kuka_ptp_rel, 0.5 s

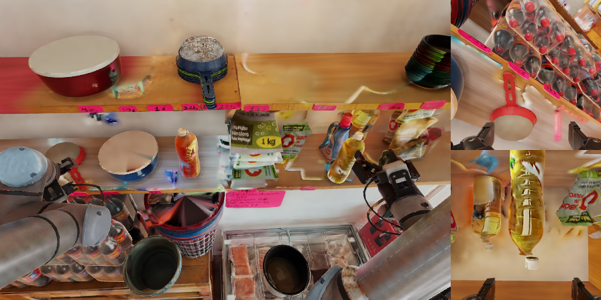R joints 30 -61 150 -262 -29 -5, 491 -435 239, 100 0 -5, 0 100 0, 87. L joints 84 -88 137 -169 -62 -38, 498 507 150, 49 42 -76, -64 77 0, 87. Camera 49 7 744, 67 -3 -74, -4 -100 1

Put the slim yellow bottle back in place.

R: PTP_REL {A1 -0.07, A2 -0.07, A3 0.05, A4 -0.01, A5 0.06, A6 -0.04}
R: GRIP(87.6)
